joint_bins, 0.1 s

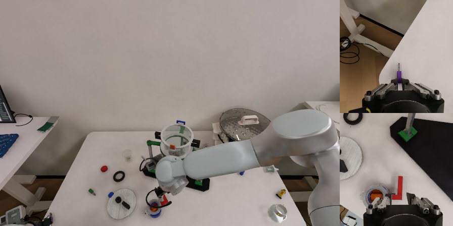R joints 28 73 -91 99 142 -25 47, 413 28 85, 15 11 -98, 53 -85 -1, 33. L joints 104 -31 -38 -106 -93 22 -38, 318 529 22, 42 23 -88, 51 -86 2, 9. Camera 100 -9 833, 76 2 -65, 2 -100 -1

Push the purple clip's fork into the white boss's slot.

128 128 127 128 125 126 126 213 133 128 121 124 127 129 127 0
